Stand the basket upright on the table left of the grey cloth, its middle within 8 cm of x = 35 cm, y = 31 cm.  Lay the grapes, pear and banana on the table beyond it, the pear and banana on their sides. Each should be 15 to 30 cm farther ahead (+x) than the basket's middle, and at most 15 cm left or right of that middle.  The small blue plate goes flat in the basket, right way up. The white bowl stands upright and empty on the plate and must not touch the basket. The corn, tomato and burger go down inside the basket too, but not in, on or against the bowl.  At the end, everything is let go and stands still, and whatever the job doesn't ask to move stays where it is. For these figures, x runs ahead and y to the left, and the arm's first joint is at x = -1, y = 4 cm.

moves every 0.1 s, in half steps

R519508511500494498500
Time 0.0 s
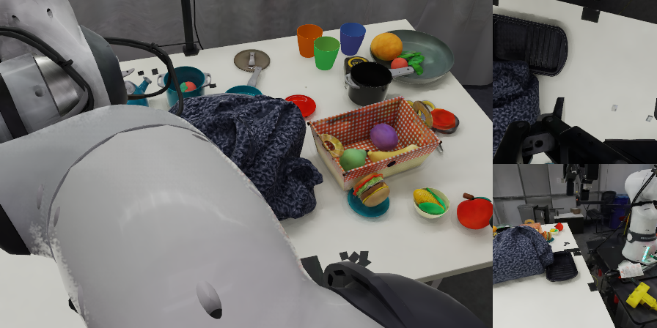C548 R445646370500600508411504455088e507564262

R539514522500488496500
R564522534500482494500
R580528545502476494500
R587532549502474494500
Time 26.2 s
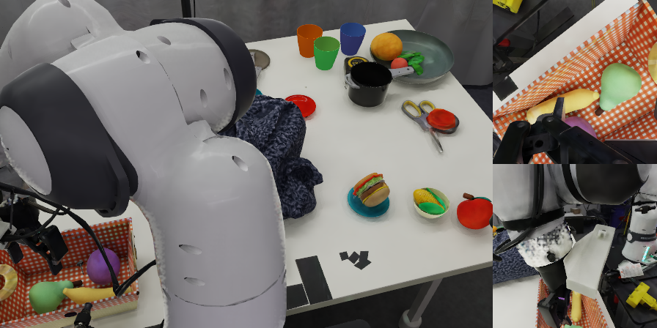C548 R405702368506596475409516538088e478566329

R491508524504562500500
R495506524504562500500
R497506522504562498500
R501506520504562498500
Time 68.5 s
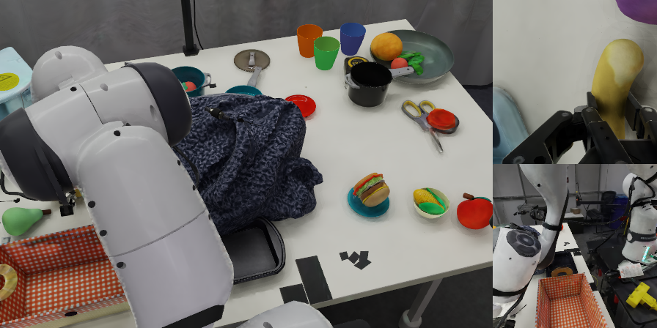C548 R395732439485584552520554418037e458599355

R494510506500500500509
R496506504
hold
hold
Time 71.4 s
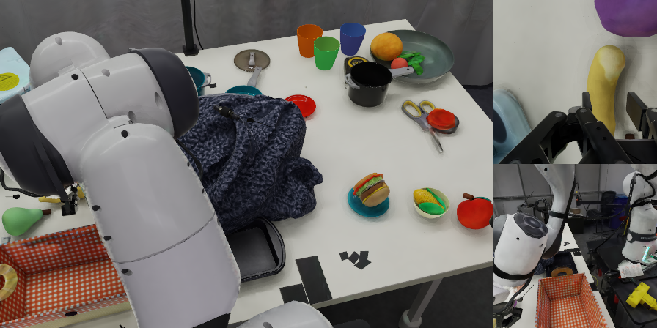C548 R401724434486585551517552416043e462589350

R586430497498518498508
R590436499498518498508
R588438501498518498500
R586438501498518498506
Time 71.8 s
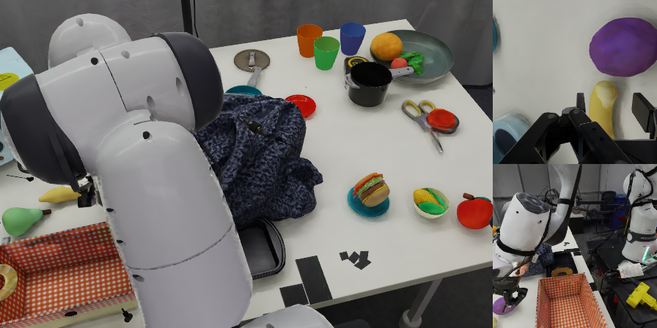C548 R414717434491587549510550414052e469581347

R586436503498518498500
R584436503498518498507
R584436503498518498500
R584436501498518498506
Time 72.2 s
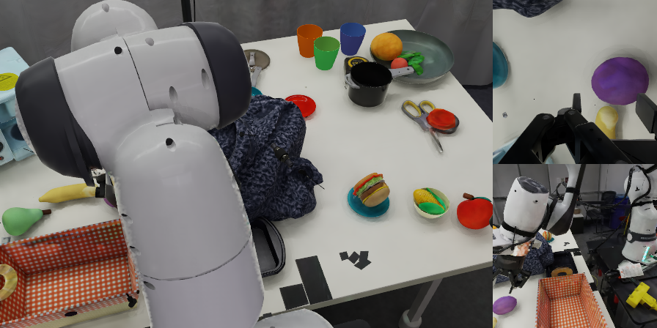C548 R427711434494588547502547412059e476575342

R584436501498518498500
R584436501498518496507
R584436501498518496500
R584436501498518496506
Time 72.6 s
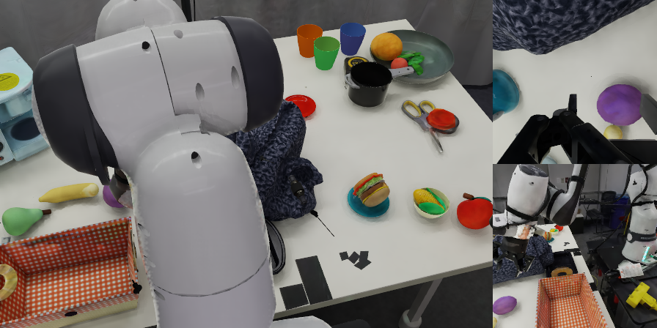C548 R440704434498590545494544411066e482570337

R584436501498518496500
R584436503496520496506
R584436503496520496500
R582436503496518496507
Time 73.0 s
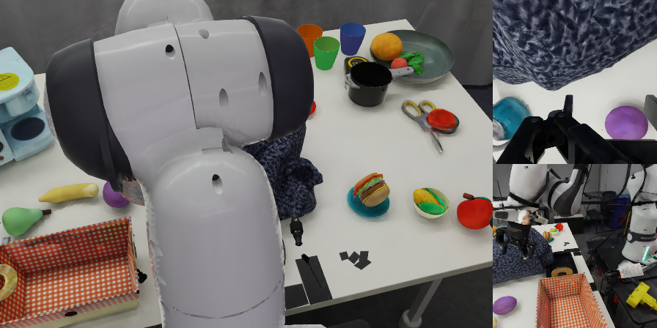C548 R453698434503591542485542410073e488565331

R582436503498518496500
R582436501498518496506
R582436501496518496500
R580436502496518496512
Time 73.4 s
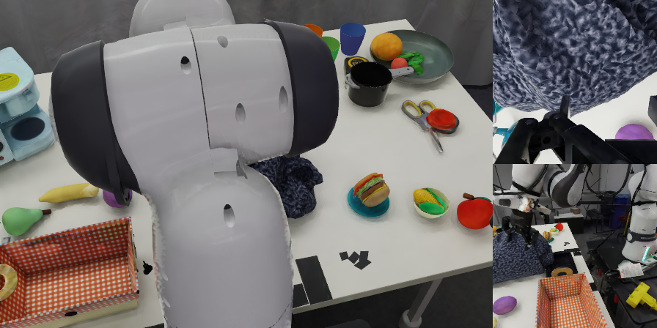C548 R466691433507592539477539411080e491562324

R580434504496518498509
R578436504496520498507
R580438504496520498500
R582440505496518498500
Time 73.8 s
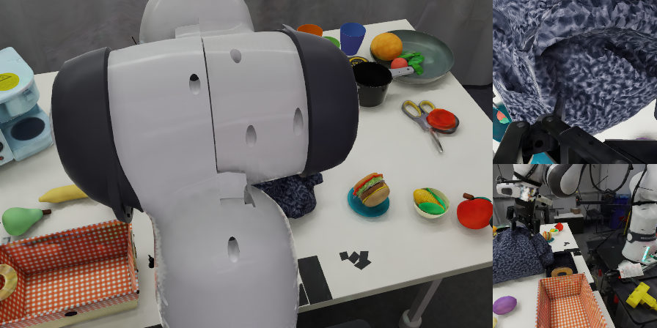C548 R478685433511593535469537412088e494560318

R584442507496516500500
R586444507496516500500
R588448507496518500500
R588454507496518500500
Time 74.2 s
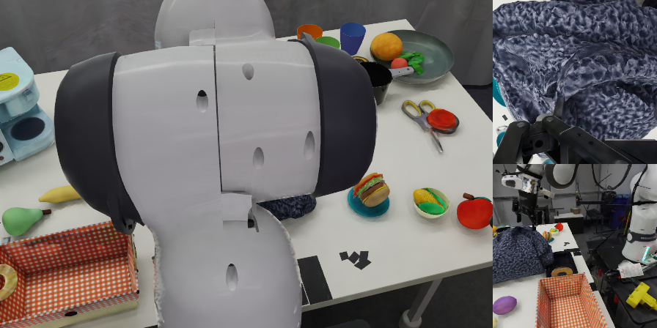C548 R492680432513594531461534414088e496558314

R588460509496520500500
R587470513498518500500
R589478517498518500500
R589490519496518502500
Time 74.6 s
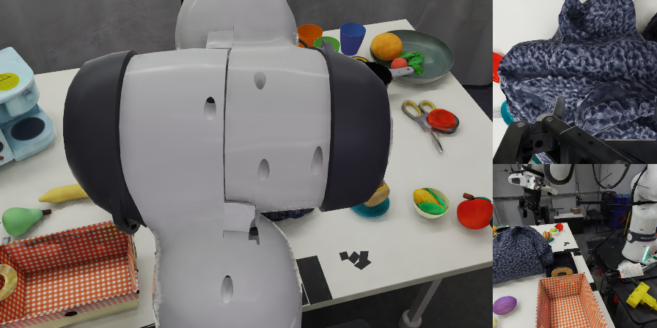C548 R506679431515595528453532417088e498558313

R587498521496518502500
R587508525496518502500
R587516527496520502500
R586522531496520502500
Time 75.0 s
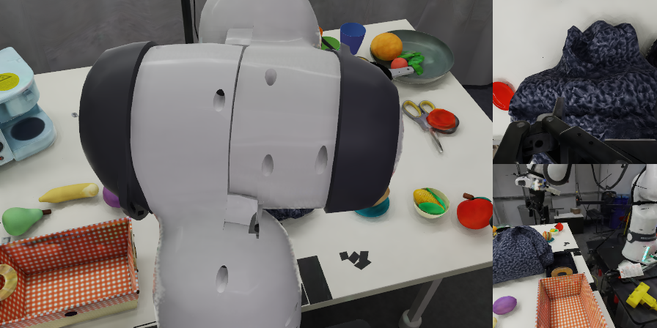C548 R519682429515596524445529422088e500559315

R586526535496520502500
R586528537496520502500
R588528539498518502500
R588528539498518502500
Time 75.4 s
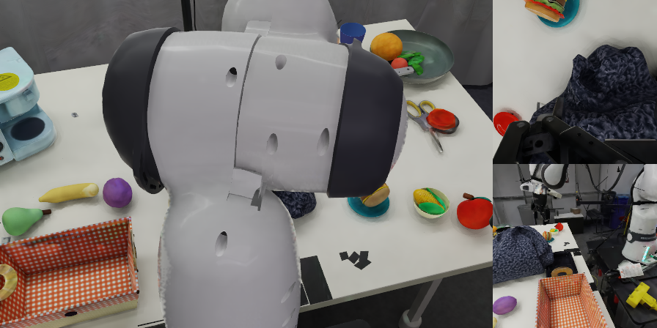C548 R531688429516597519437525427088e502561321

R590528541498518502500
R592528541498518502500
R592530541498518502500
R592530541498516500500
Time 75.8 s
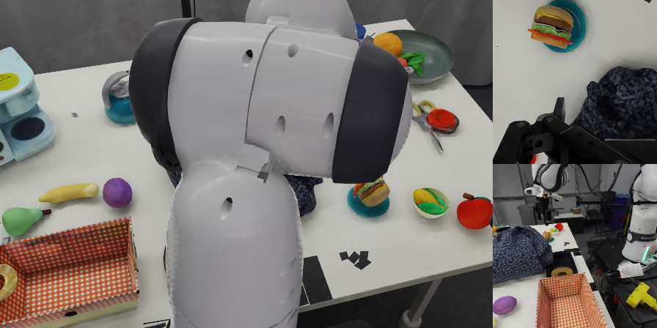C548 R544693428515598515429521432088e505563327

R592532541498516500500
R592532541498516500500
R590530541498516502500
R570520540500512500500
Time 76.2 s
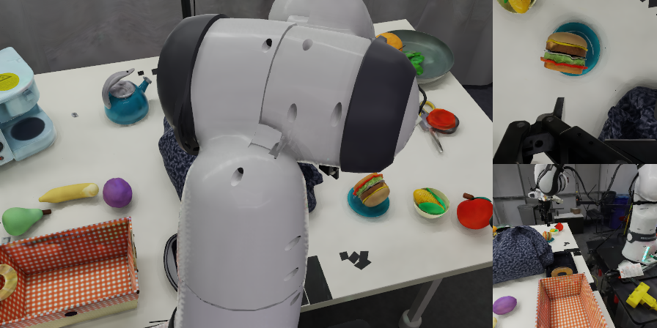C548 R556699429515598513424519438088e508567334

R562516540500510500500
R554514537498510500500
R550512537498510500500
R546510535498508500500
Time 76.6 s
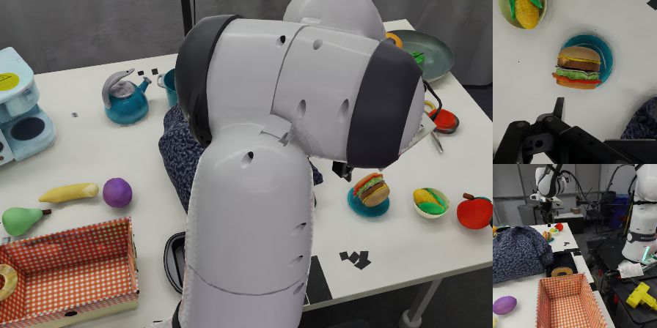C548 R563703429515598511420518442088e511570338

R542506534498506500500
R536504532
R532502532498504500500
R528500530
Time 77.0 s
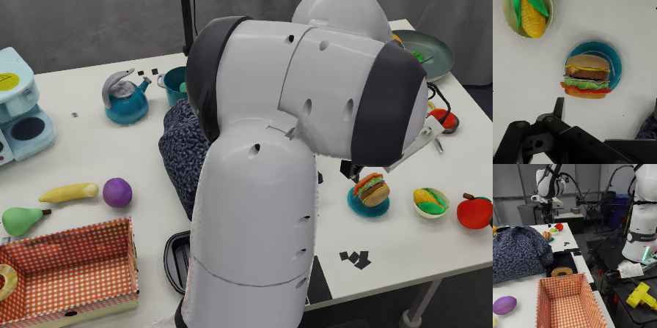C548 R567705430514598510419518444088e513572340

R522498529
R522498529498504500500
R522498529
R520496529
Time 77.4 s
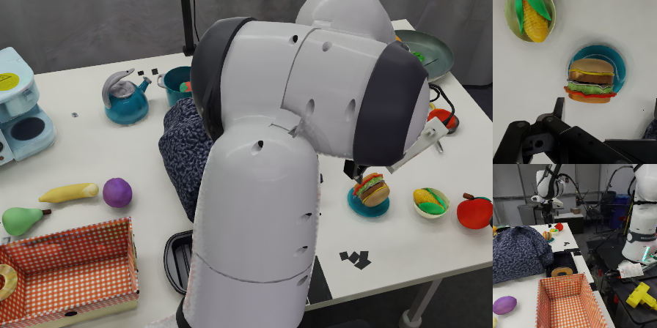C548 R569705430514598510418517445088e514573341

R518496529
R514494529
R512492529
R510492529
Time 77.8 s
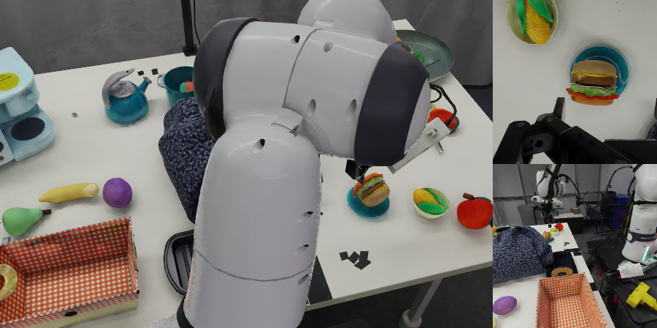C548 R570706430514599510418517446088e514573342

R511492527
R509492525
R505496518
R503498512
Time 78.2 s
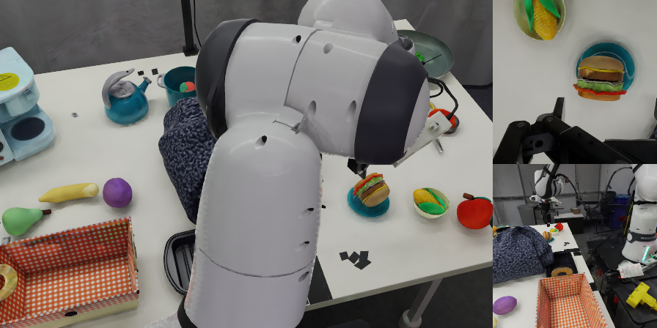C548 R571705433515599509418517445088e515574343

R500500506
hold
R496500498
R496498498
R496498498
R496498498
R496498498
R496498498
R496498498
R496498498
R496498498
R498498498
R498498496
R498498496
R498498496
R498498496
R498498498
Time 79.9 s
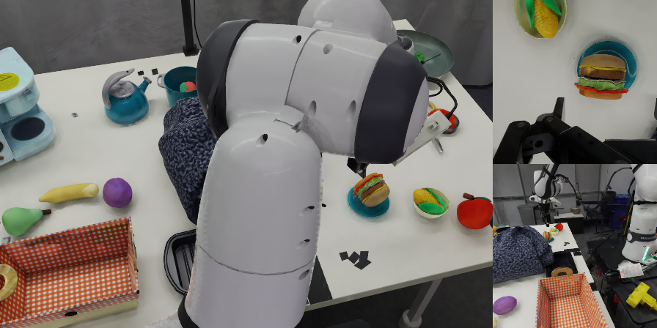C548 R571705434515599509418517445088e515575344

hold
hold
hold
hold
R504522500500504500500
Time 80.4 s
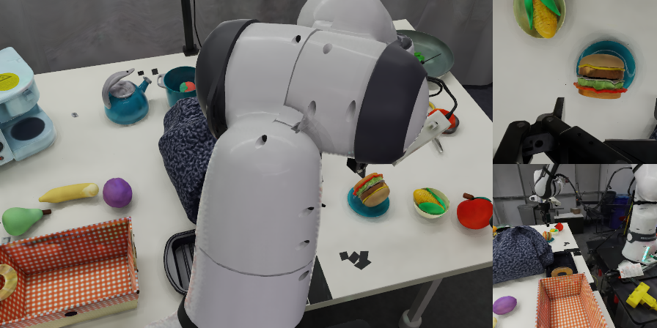C548 R571705433514599509418517446088e515574344

R506546498500508500500
R510572501500508500500
R514592509502508498500
R519598515502506498500
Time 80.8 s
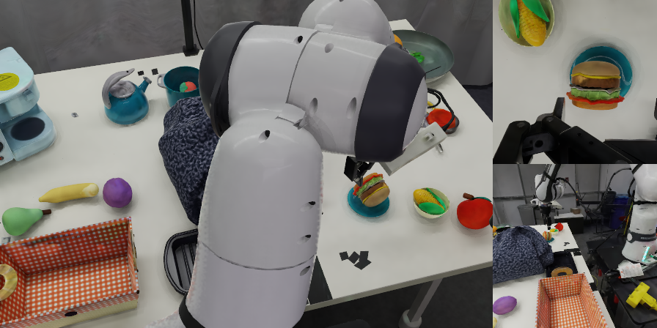C548 R570712431514599507415516449088e515577346

R521594519
R521574521
R523560527
R522550529
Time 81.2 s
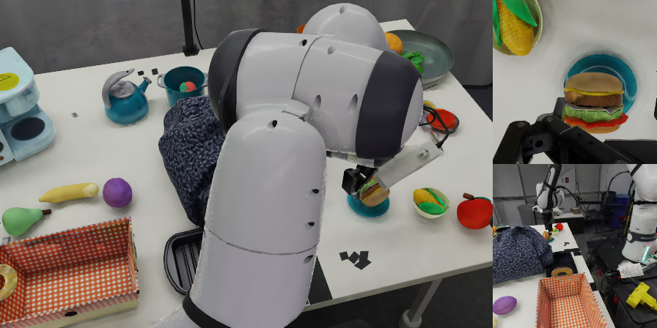C548 R571722431514599506415516450088e517582351

R523544527
R521542527
R521536525
R519534525
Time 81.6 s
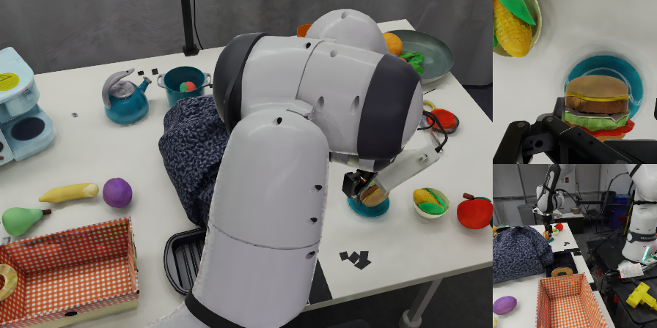C548 R572725432515599506415516450088e518584353

R519534523
R519536523
R519536523
R517532523
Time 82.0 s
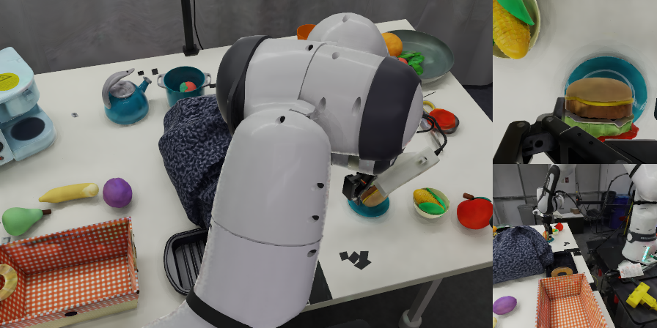C548 R572728432515599506415516450088e519586354

R517526523
R515522521
R515518521
R515518521
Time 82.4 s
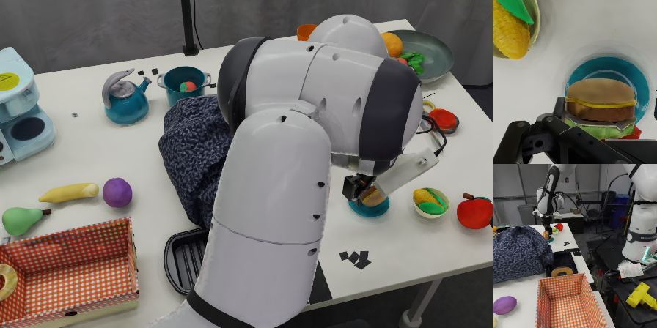C548 R572728432515599507415516450088e519587355

R515518519
R513518517504500498460
R509514511502500498460
R504508506502500500460
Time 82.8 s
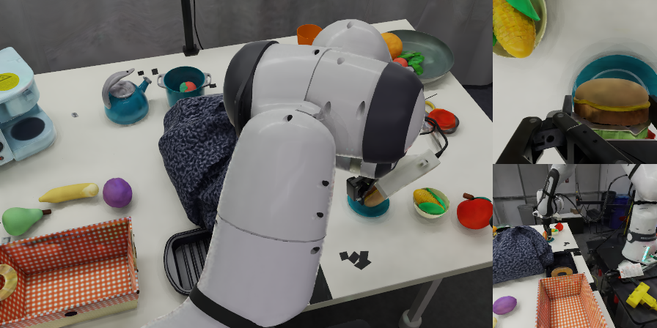C548 R574730434515598508415517451072e520589356

R500500504500500500460
R498502498500500500460
R498502496500500500460
R498502496500500500460
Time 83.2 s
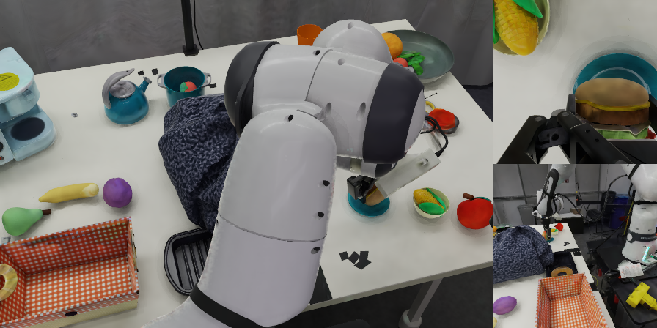C548 R574730435515598509415518451069e520589356

R498502496
R498502496
R498502496
R498502496
R498502496
R498502496
R498500496
R498500496
R498500496
R498500496
R498500496
R498500496
R498482496
R498462496
R486440491
R477416487
R453408473
R430410460496502500490
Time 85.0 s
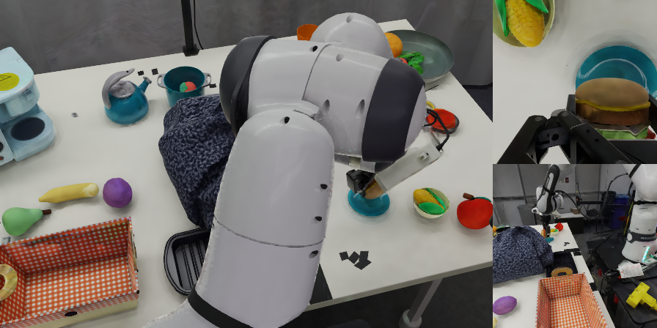C548 R572724436515598511415519451069e519585353

R413418449496504498490
R407424443494504496490
R409428439494504496490
R413430437496504496490
